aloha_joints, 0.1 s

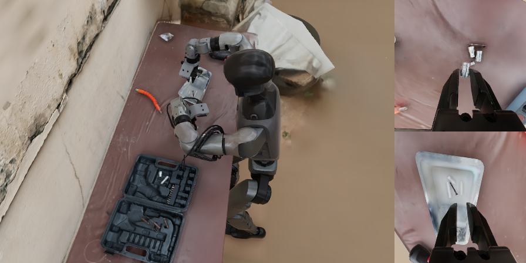R joints -67 -76 67 27 20 5 71, 281 -296 74, 2 17 -99, 98 -22 -1, 14. L joints -91 20 -84 20 -11 1 -77, 218 -53 61, -31 -15 -94, -44 90 0, 16. Camera 73 674 1119, 10 -55 -83, -98 -19 1
[-1.585, 0.349, -1.470, 0.350, -0.188, 0.025, -1.343, 0.19, -1.169, -1.333, 1.177, 0.472, 0.353, 0.082, 1.231, 0.17]

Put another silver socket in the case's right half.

[-1.575, 0.459, -1.466, 0.243, -0.195, 0.106, -1.315, 0.00, -1.169, -1.333, 1.177, 0.472, 0.353, 0.082, 1.231, 0.16]
